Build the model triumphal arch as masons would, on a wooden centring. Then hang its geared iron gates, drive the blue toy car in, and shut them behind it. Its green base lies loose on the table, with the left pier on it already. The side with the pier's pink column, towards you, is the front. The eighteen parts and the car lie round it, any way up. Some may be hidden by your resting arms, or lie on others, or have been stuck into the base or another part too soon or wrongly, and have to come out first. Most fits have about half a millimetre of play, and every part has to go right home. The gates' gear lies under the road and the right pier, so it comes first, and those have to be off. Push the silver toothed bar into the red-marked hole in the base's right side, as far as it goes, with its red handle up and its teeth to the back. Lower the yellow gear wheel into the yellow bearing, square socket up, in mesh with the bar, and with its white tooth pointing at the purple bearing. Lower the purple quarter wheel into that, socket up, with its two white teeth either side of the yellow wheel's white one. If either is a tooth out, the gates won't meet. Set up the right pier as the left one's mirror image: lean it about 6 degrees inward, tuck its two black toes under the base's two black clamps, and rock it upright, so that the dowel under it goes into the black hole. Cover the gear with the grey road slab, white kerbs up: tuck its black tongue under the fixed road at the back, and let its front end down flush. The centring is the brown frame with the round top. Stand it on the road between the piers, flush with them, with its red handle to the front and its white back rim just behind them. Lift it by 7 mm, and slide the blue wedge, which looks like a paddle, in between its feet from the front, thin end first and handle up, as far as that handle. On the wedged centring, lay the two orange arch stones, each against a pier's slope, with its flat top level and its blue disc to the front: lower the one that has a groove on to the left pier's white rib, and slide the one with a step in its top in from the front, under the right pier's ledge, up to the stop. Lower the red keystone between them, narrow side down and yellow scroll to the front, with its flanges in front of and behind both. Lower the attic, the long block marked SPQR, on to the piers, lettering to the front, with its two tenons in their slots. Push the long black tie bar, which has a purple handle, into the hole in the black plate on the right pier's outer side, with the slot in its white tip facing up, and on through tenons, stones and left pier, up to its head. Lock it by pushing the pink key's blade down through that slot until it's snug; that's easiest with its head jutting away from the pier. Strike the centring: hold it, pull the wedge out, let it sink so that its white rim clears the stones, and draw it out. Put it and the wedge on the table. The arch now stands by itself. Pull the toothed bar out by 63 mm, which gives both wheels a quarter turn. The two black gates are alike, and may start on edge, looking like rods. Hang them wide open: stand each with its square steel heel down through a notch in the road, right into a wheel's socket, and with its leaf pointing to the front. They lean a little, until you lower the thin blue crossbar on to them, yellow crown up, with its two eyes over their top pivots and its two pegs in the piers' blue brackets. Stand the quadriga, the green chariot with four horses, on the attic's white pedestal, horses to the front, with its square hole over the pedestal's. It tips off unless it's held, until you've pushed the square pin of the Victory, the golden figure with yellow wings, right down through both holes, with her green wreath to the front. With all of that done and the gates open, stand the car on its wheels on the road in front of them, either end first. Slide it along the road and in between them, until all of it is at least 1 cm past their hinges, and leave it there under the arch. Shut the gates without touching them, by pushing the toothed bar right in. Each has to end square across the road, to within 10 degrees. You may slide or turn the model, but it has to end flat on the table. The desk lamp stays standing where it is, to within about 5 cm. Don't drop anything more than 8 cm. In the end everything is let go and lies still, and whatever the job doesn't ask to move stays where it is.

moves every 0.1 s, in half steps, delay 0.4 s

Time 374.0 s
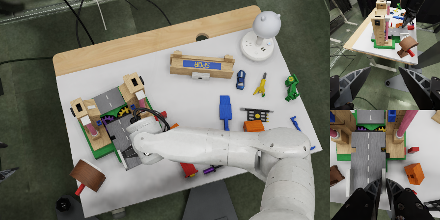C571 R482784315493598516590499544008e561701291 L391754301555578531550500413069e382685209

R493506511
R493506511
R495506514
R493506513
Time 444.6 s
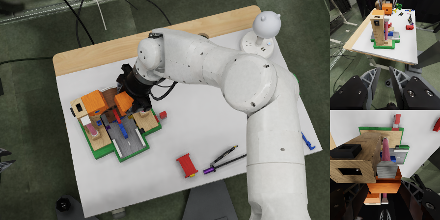C571 R465757341456587478546501411055e539655312 L391754301555578531549500413021e378676210

R491500515
R493500513
R493500511
R493500509
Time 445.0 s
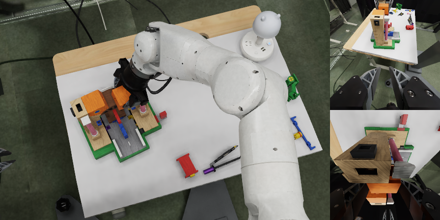C571 R462757345456587478546501411055e535657312 L391754301555578531549500413021e378676210

R495500510
R495500510
R495500510
R495500506
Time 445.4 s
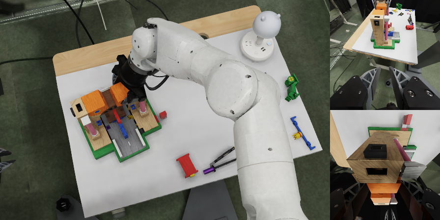C571 R461757348456587478546501411055e533660311 L391754301555578531549500413021e378676210

hold
hold
hold
hold
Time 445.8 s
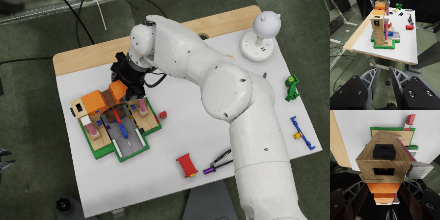C571 R460757349456587478546501411055e531661311 L391754301555578531549500413021e378676210

R500500502500500500514
R500500502500500500513
R500500502500500500511
hold
hold
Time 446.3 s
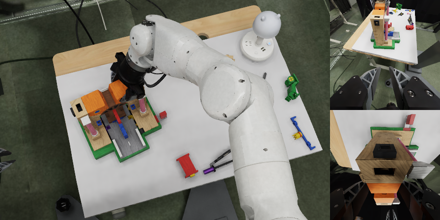C571 R460758349456587478547501411056e530662311 L391754301555578531549500413021e378676210

hold
hold
hold
hold
